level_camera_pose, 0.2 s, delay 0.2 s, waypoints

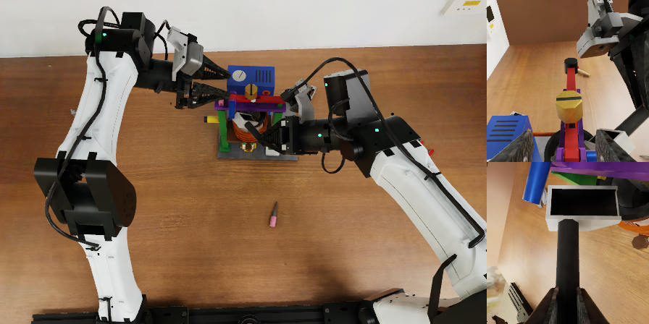R 48 557 273, -79 58 21, 61 73 30, 14. L -35 513 370, 98 22 -1, -2 3 -100, 45. Camera 787, 1 93 37, 100 -1 0
R512639318421558521561573530014 L491628342598522499498503400045

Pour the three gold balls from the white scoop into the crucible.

R512640317421558520561573530000 L491628343598522499498503400045
